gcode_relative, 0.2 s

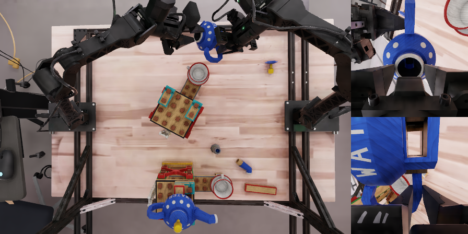R 229 -117 149, -24 55 -80, 5 -81 -58, 12. L 278 -31 180, 6 -81 -58, -31 53 -79, 46. Camera -2 8 850, 0 5 -100, 0 -100 -5

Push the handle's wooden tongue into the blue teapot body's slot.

T1 G91 G1 X4.3 Y1.4 Z-1.6 A0.0 B0.0 C0.0 S9.2
T2 G91 G1 X1.7 Y0.1 Z-0.1 A0.3 B-0.4 C0.7 S30.9
